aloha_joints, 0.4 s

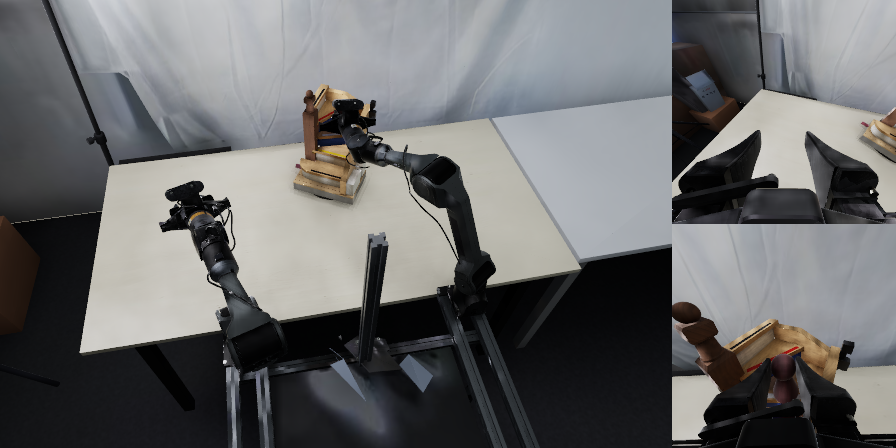R joints 33 119 -91 81 -30 -66, 550 -61 265, 97 3 -22, 2 -100 -3, 30. L joints 17 41 -34 3 24 -4, 248 377 285, 86 29 -43, 31 -95 -1, 53. Camera -560 166 1146, 62 -12 -78, -18 -98 0
[0.289, 0.721, -0.596, 0.061, 0.415, -0.072, 0.54, 0.574, 2.078, -1.584, 1.408, -0.530, -1.152, 0.31]

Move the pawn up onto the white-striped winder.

[0.289, 0.721, -0.596, 0.061, 0.415, -0.072, 0.55, 0.500, 2.126, -1.629, 1.319, -0.420, -1.133, 0.18]
